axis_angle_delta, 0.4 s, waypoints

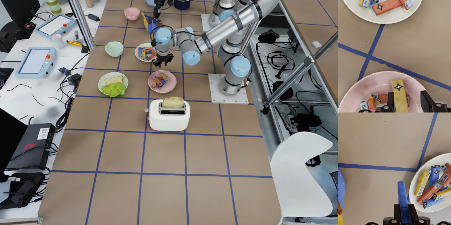R 539 -112 165, 26 34 -90, -22 93 29, 12. L 465 289 124, 0 -29 -96, -91 -39 12, 38. Camera 456 1138 999, -4 -49 -87, -100 -1 5

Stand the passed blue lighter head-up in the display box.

right position: 1.6 -5.5 0.2; rotation: -0.91 -0.08 0.40 10.2; gripper: 0.0
left position: -1.4 4.8 0.1; rotation: 0.77 0.16 0.62 11.9
